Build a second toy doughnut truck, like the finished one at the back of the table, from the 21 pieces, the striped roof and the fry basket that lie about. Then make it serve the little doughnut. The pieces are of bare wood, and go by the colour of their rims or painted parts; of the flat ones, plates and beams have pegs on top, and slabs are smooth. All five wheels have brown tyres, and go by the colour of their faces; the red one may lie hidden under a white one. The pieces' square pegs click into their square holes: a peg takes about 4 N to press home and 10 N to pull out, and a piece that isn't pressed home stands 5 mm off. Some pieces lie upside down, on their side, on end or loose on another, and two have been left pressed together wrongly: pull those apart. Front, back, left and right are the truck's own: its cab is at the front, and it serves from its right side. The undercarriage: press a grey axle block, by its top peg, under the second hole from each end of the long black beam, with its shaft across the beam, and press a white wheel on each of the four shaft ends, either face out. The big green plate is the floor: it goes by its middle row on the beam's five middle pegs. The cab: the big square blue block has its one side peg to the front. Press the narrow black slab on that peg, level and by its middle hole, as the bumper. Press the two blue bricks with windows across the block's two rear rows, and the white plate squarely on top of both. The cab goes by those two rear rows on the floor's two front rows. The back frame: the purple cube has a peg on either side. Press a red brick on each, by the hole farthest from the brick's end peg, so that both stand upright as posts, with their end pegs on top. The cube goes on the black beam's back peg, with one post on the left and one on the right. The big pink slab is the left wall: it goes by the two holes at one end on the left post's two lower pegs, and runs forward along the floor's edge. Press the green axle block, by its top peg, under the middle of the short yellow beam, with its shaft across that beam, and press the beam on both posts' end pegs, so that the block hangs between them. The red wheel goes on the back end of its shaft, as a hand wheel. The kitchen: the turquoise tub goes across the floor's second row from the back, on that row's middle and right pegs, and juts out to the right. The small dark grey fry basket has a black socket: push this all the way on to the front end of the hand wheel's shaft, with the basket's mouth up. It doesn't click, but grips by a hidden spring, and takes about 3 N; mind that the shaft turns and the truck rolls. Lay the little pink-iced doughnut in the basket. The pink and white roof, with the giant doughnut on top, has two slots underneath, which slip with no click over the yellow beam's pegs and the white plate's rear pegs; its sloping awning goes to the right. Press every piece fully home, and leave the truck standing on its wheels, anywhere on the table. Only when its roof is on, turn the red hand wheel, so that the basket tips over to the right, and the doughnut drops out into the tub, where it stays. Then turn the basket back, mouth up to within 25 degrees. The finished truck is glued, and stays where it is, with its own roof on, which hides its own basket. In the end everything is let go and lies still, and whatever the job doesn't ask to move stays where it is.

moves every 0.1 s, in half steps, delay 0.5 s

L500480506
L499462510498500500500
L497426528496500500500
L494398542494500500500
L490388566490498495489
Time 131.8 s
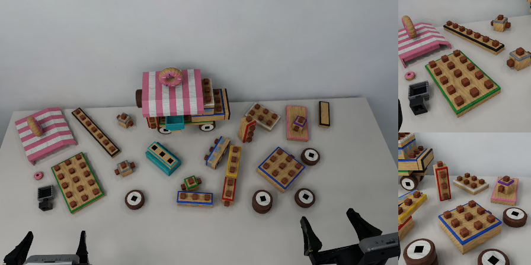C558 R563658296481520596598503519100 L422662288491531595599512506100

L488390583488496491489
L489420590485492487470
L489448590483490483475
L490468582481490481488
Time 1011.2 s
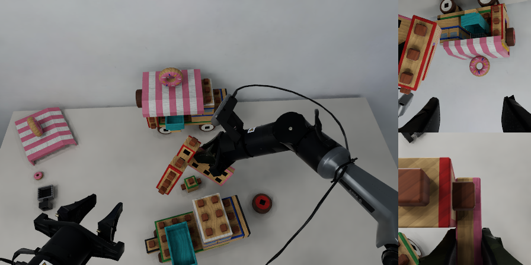C558 R496649326425564516539523589016 L457628293529548583405502531045

L502506498
L502506498
L504506498
L502506498
L502506498
L502506500
L502506500
L502506498
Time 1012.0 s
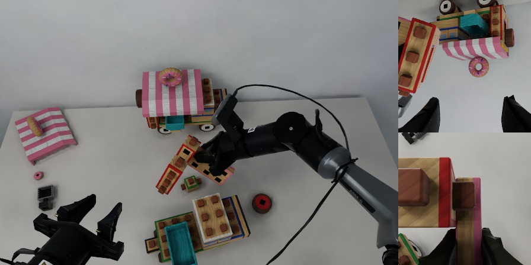C558 R496649326425564516539523589016 L457628293529548583405503531045

L502506498
L502506498
L502506498
L502506498
L504504498
L504504498
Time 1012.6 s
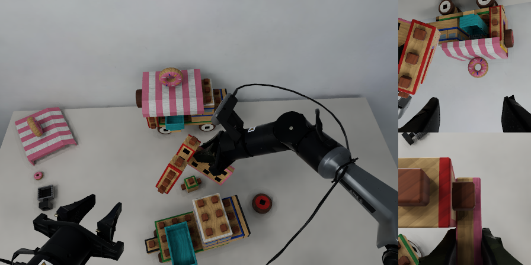C558 R496649327425564517539523589016 L457628293528548583405503531045

L502506498
L502504498
R488488493504492500490 L502498500496496496500
R475476489508486500490 L500492500493492490500
R455472476512474497490 L498486502487486479500
R442476461514464493490 L494482502484480471500
R443502451515458485490 L498494498478478467500
R447524447515458479490 L502504494474480467500
R453542447515458475490 L509528488470482466500
R457548450515458473490 L517544483468484466500
R459548452517458473490 L523554477468486466500
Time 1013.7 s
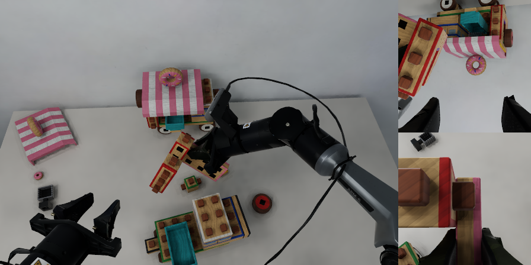C558 R490644325423562513530518594016 L456625293528549583404513525045

R461548452517458475490 L523562477466486466500
R463554450517458475490 L521564477466486466500
R463560448517458475490 L521560475466484464500
R471572452513466477490 L521554475468484464500
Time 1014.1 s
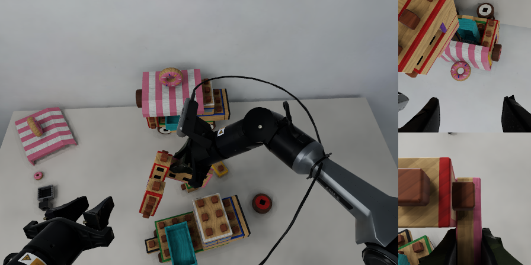C558 R480648315430571498506508600016 L455627291529556578407536508045

R476580457509472478490 L519550477470482464500
R487560473507482484490 L515536485479488475500
R495550488507490490490 L517534485479486473500
R498544498506496494490 L517536483476484471500
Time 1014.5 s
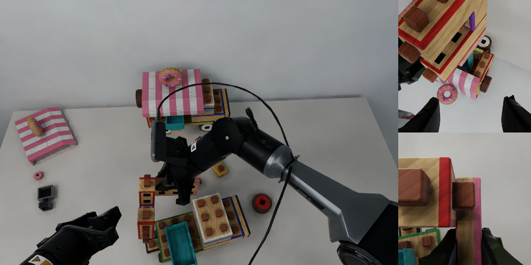C558 R474655307439579491486501599016 L457635288532563571413550494045

R500540504504498496490 L517540481472480464500
R500538504 L519540481470478462500
R502528502 L519538483472476462500
R502518502 L519534483472476462500
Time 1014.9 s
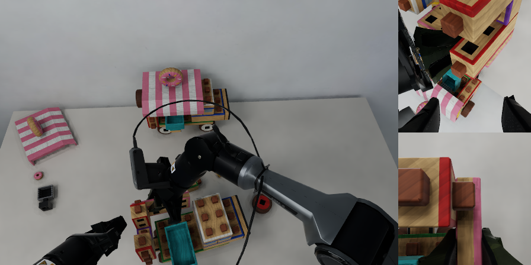C558 R471664301448584485474501597016 L459641285535567565423560480045

R502512502 L517530487472474462500
R502510502 L519528487472474462500
R502512502 L519526489472472460500
R502512502 L517526491474472461500
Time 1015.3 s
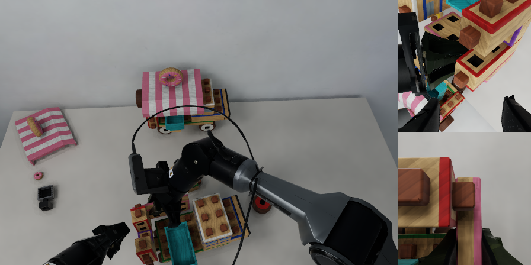C558 R471669301449585485474501596016 L461646282540570560437568462045

R502510500 L516524493474470461500
R502508500 L516522495476470463500
R502508500 L512526497476470463500
R500506500 L510530499476468463500
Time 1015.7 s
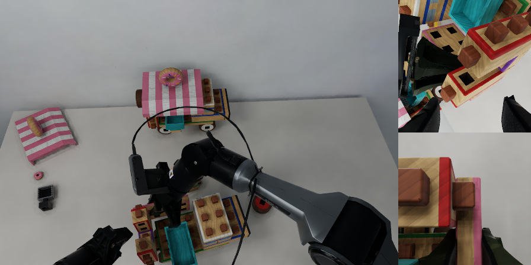C558 R471669301449585486474500596016 L462651281544571556456571445045

R500506500 L504542500476468465500
R500506500 L500552500474466467500
R502506502 L494562500478466471500
R502506502 L492562500479468475500
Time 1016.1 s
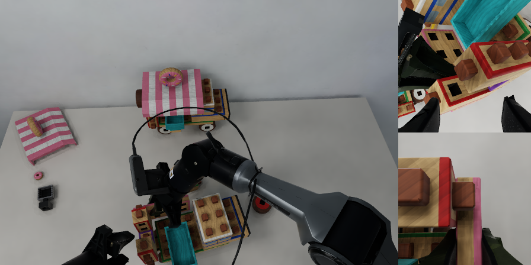C558 R471669301449585486474500596016 L463655280548569554482568429045

R502506502 L490556499483474479500
R502506502 L490544501489480485500
R502506502 L492536502493482488500
R502506500 L494528500495486490500
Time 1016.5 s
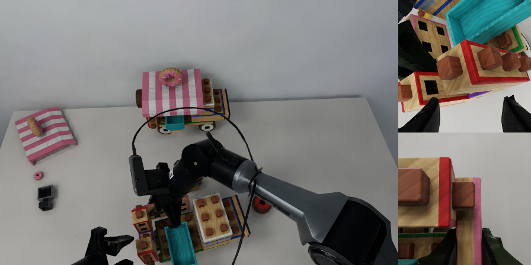C558 R471669301449585486473500596016 L463662279549569553502560420045

R500504500 L494524500497488490500
L496520502496490492500
L500514500498494494500
L500512500498494494500
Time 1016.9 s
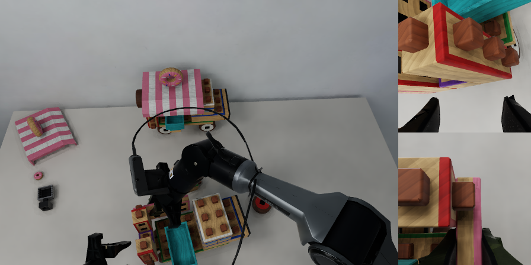C558 R471669301449585486473500596016 L460670279547571553515553417045

L498516500496492492500
L496520500498490494500
L498516500498492494500
L500508502500494494500
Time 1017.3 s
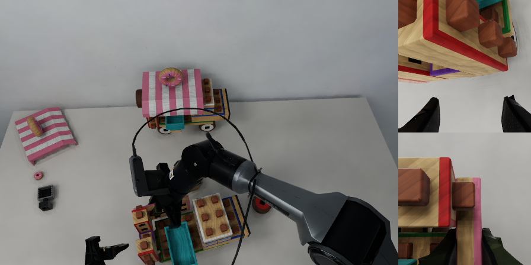C558 R471670301450585486473500596016 L459674278546571554520551416045

L502504502
L504502500
L504504500
L504504500
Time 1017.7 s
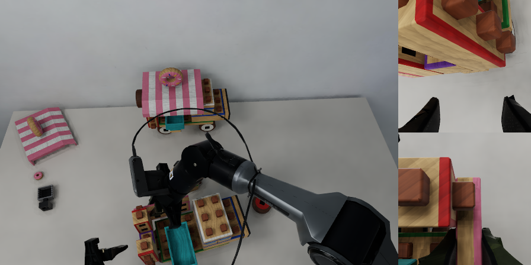C558 R471670301450585486473500596016 L458676278545571554525549416045

L504504500
L504504500
L504504500
L502504500
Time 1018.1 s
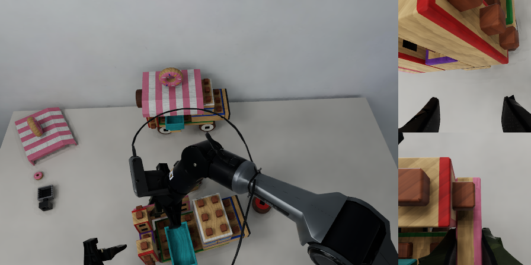C558 R471670301450585486473500596016 L458676279544571555525549417045

hold
hold
hold
hold
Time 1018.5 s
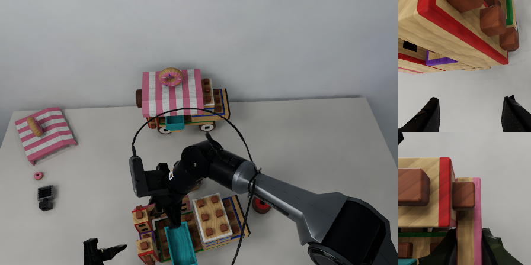C558 R471670301450585486473500596016 L458676279545570555525549417045

hold
hold
hold
R504500498502498502490
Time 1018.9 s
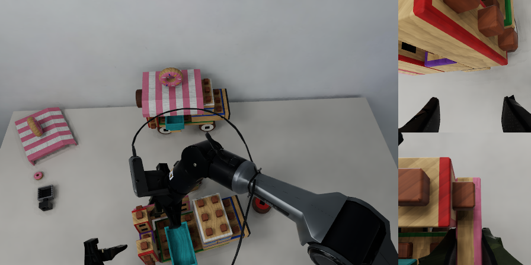C558 R471670301450585486473500596016 L458676279545570555525550417045

R506502496
R508502496
R508500494
R508496494
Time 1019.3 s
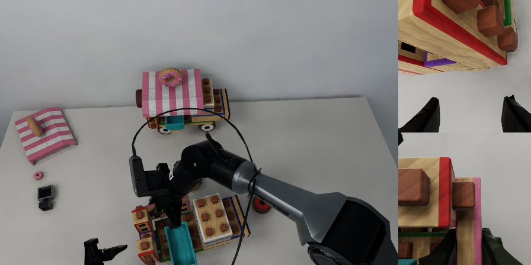C558 R471670301450585486473500596016 L458676278545570555525550417045

R506496494
R506496496
R504496496
R504496496
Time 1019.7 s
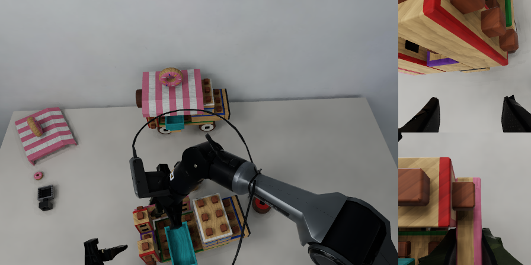C558 R472671301450585487472499596016 L458676279546570555526549417045

R504496496
R504496496
R504496496
R504498498
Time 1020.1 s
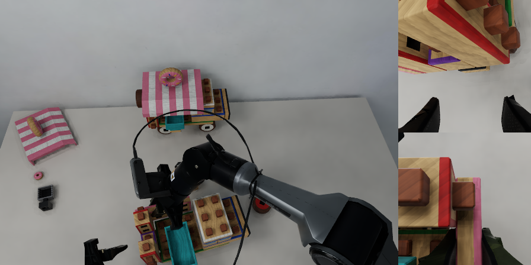C558 R472671301450585487472498596016 L458676278546570555526549417045

hold
hold
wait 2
R502498500
R502496502
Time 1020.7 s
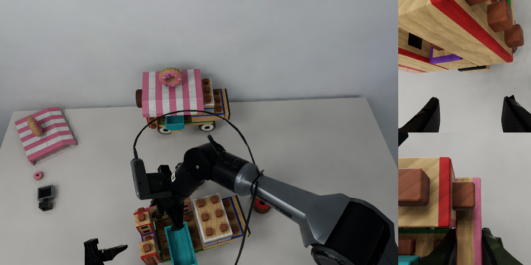C558 R472671300450585486472499596016 L458676278546570555526549417045

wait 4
R502500502
R502502500
R500504500
R500506500
R500506500500498498490
R502508500
R502510500
R502512500
R502512500
R502514500498500496490
R502516500
R502518498
R502516498
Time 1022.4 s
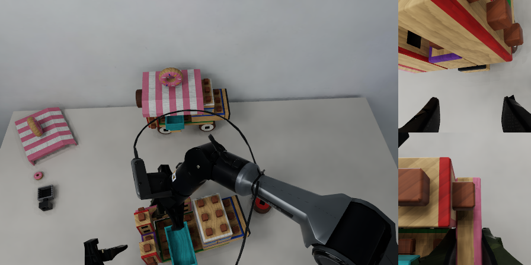C558 R472670300449585486471498596016 L458676278546570555526549417045

R502516500
R502516500
R502516500
R502514500
R502514500
R500512498
R500510498
R502510500
R500510500
R500510498
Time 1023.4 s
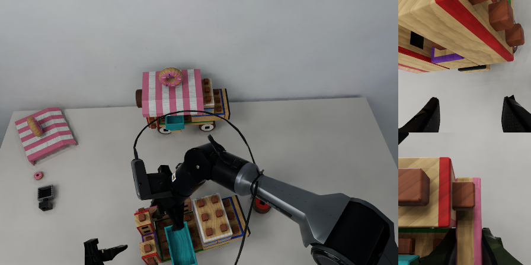C558 R472671300450585486471499596016 L458676278546570555526549417045

R500510498
R502510500
R502510500
R500510500
R500510500
R502510500
R502510498
R500510500
R500510500
R500508500
R500508500
R500508500
R500508500
R500508500
R500504500
R500500500502500502490
R504510500502500500490
R508520498502498496490
R512526497500496494490
R516534495500496492490
R520546493501494490490
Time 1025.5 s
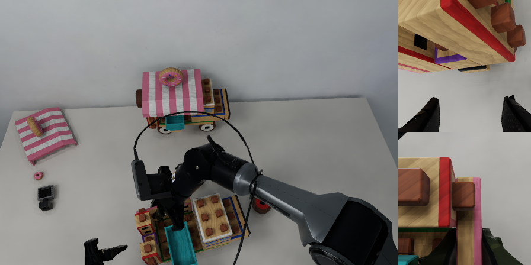C558 R473672300450585486471499596016 L458676278546570555526549417045

R526556493501492486490
R528560492499490484490
R531564488499490482490
R531564488499490482490
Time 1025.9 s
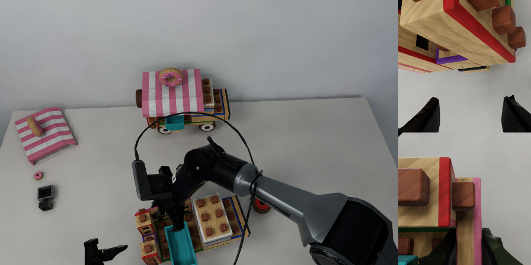C558 R473673300450585486472499596016 L458676278546570555526549417045

R531562490499490484490
R518540493499492490490
R506518496500496496490
R500506498500498498490
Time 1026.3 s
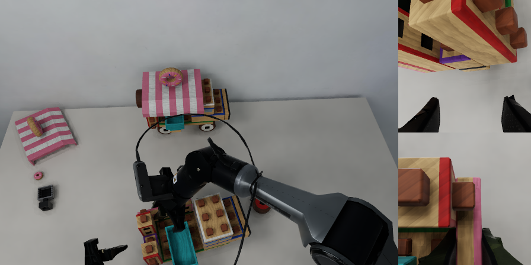C558 R473674300450585487472499596016 L458676278546570555526549417045

R496494500500498502490
R496498500
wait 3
L498492508500494498500
L493486518500486496500
L482466533500476494500
L475446547502468492500
L467434552504466492500
L463434548504466492500
L472454533500476496500
L472458529500476496500
L468456528500476496500
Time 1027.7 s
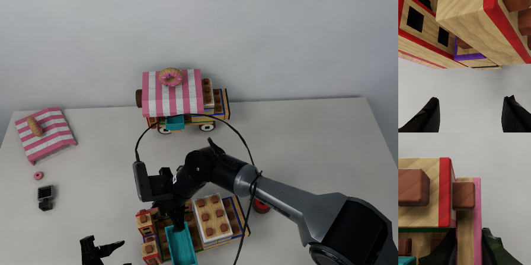C558 R473674300450585486471499596016 L456672283541567561537549421045

L464456528500474494500
L467458526500476496500
L475470517500484496500
L481478513498488498500
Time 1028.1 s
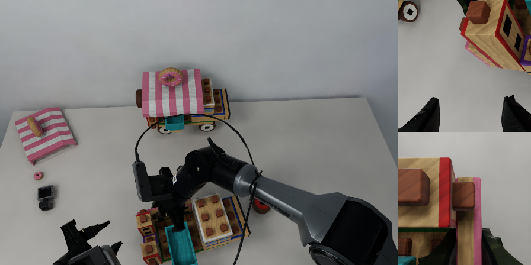C558 R473674300450585486471499596016 L450662290532563571553550431045

R512500503 L490488507498492500500
R522502505 L498494504
R543504512
R561504517500502498490
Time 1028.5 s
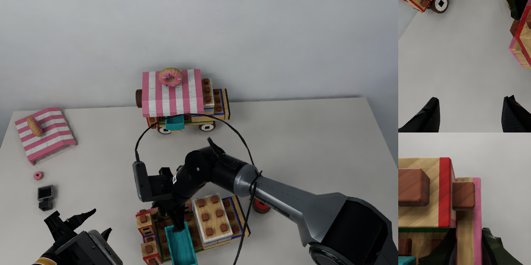C558 R473674300450585486471499596016 L445655294525560576563550440045

R569504520
R569504520
R561504515
R553502513
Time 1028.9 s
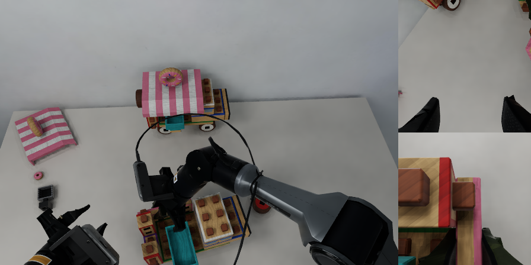C558 R474674301449585486471499596016 L443654295523560577565550442045

R542502508
R532502506
R522502503
R514502501
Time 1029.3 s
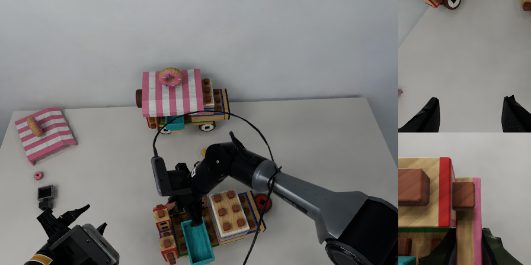C558 R484674304449585486472499596016 L444654295523561576565549442045

R510502499498500498514
R510502499500500498510
R510502499500500498507
R508502498
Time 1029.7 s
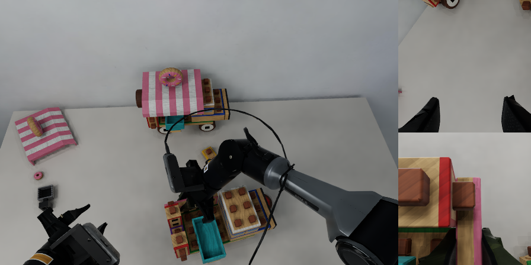C558 R489674305449585486471498596016 L444654295523561576564549441045

R508502498
R508502498
R508502496
R508502496
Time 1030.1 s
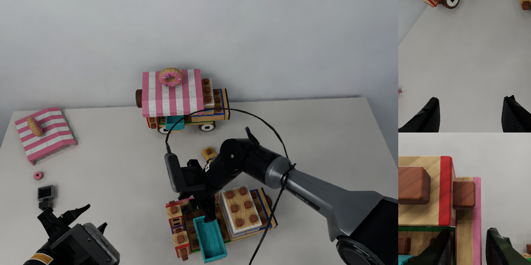C558 R489674306449585486470498595025 L444654295523561576564549441045

R508502496
R508504496
R512498499
R514492499
R518482501
R520478501
R518476499
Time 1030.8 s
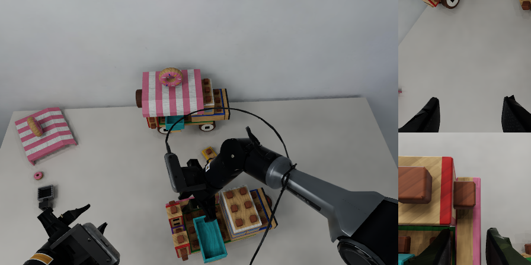C558 R489673306449585487470497595025 L444654295523561576564549441045

R512482499
R510484499
R512486499
R512484499
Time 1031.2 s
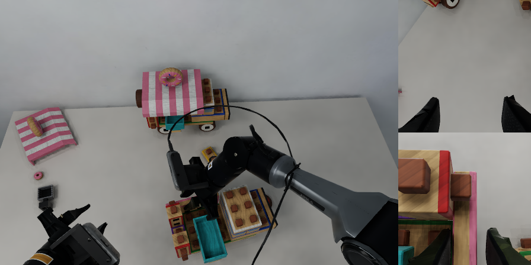C558 R491671307449585488470496595025 L444654295523561576564549441045

R510484499
R510486499
R510486501
R508490500
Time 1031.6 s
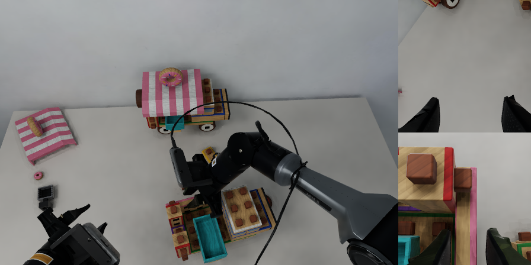C558 R492669307449585488470496595025 L444654295523561576564549441045

R506494498
R504496496
R502498496
R502498496
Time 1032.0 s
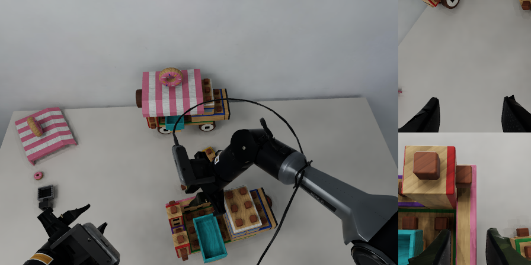C558 R494667307449585488470496595025 L444654295523561576564549441045

R502498496
R502500496
R504500496
R502498496
R502498496
R502498496
R502498496
R502498496
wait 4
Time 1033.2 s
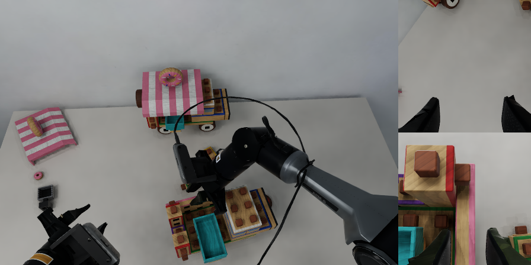C558 R494666307449585487471497596025 L444654295523561576564549441045

hold
R501496512500508498500
R501490522498514496500
R504482538498526492500
